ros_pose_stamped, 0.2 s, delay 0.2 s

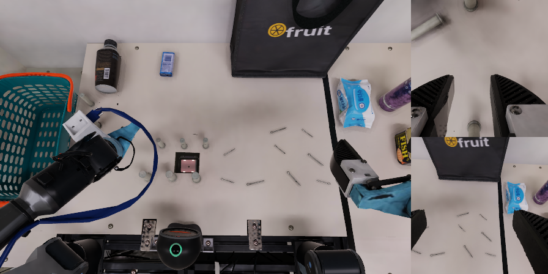R 199 -282 332, 77 2 -64, 4 -100 2, 96. L 259 212 87, 30 24 -92, 71 -70 5, 39. Camera 107 -24 691, 29 1 -96, 1 -100 -1
right_pose: {position: {x: 0.1993, y: -0.2820, z: 0.3316}, orientation: {x: 0.905, y: 0.023, z: 0.426, w: 0.001}}
right_gripper: {position: 0.0956}
left_pose: {position: {x: 0.2590, y: 0.2125, z: 0.0870}, orientation: {x: -0.903, y: -0.384, z: -0.187, w: 0.052}}
left_gripper: {position: 0.0385}

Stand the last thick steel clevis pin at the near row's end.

right_pose: {position: {x: 0.1994, y: -0.2822, z: 0.3319}, orientation: {x: 0.904, y: 0.023, z: 0.426, w: 0.002}}
left_pose: {position: {x: 0.2862, y: 0.2449, z: 0.0793}, orientation: {x: -0.896, y: -0.377, z: -0.220, w: 0.082}}
left_gripper: {position: 0.0388}
